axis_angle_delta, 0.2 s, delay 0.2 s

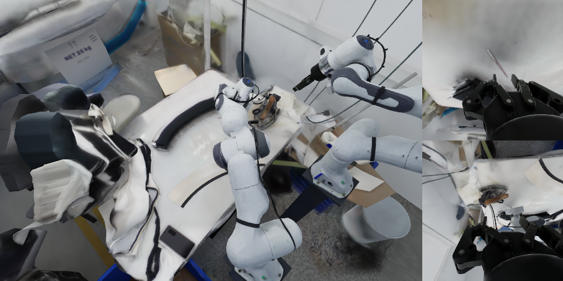R 347 -360 377, 46 1 -89, -2 100 0, 88. L 660 -174 41, 34 9 -94, -31 95 -2, 46. Camera 17 525 1139, 42 -38 -83, -67 -74 0

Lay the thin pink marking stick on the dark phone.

left position: 0.8 -0.1 0.0; rotation: 0.77 -0.50 -0.40 1.8; gripper: 4.6
